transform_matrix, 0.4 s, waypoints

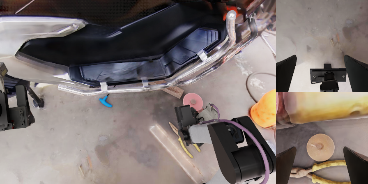R 279 -310 50, 34 -61 -72, -87 -50 1, 87. L 276 291 415, 48 -1 -88, -2 -100 0, 87. Camera 54 -12 899, 47 -7 -88, -14 -99 0
right matrix: 0.366 -0.867 0.338 0.279 -0.617 -0.498 -0.609 -0.310 0.696 0.015 -0.718 0.050; gripper: 0.087
left matrix: 0.876 -0.019 0.482 0.276 -0.017 -1.000 -0.009 0.291 0.482 0.000 -0.876 0.415; gripper: 0.087

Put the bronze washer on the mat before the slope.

right matrix: 0.367 -0.867 0.337 0.279 -0.616 -0.498 -0.610 -0.309 0.697 0.016 -0.717 0.017
